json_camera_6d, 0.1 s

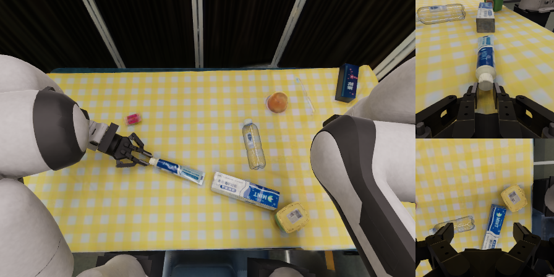R 270 49 568, -2 38 92, -10 92 -38, 85. L -219 71 850, 82 44 37, -31 88 -36, 21. Camera 843, 0 -38 -93
{"right": {"position": [0.270, 0.049, 0.568], "rotation": [0.995, 0.099, -0.025, -0.101, 0.918, -0.383], "gripper": 0.085}, "left": {"position": [-0.219, 0.071, 0.850], "rotation": [0.479, -0.183, -0.859, -0.308, 0.881, -0.359], "gripper": 0.021}}

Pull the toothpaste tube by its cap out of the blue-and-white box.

{"right": {"position": [0.270, 0.049, 0.568], "rotation": [0.995, 0.099, -0.025, -0.101, 0.918, -0.383], "gripper": 0.085}, "left": {"position": [-0.219, 0.071, 0.850], "rotation": [0.479, -0.183, -0.859, -0.308, 0.881, -0.359], "gripper": 0.045}}
